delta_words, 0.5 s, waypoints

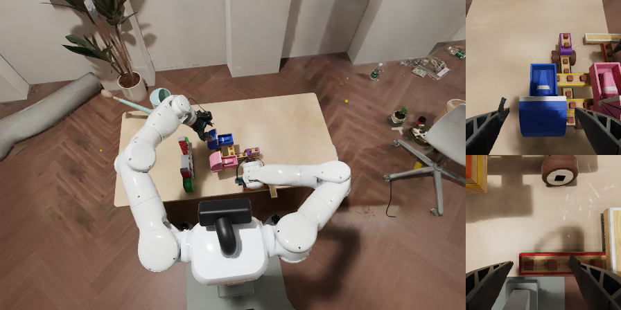R 61 1239 492, -3 96 26, 99 0 13, 64. L -125 1081 691, 49 87 8, 16 0 -99, 75. Camera 1304, -2 89 46, 100 2 0

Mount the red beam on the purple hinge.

R down 33 near 2 tipaway 0 open 1 L left 1 down 1 tipaway 0 open 1
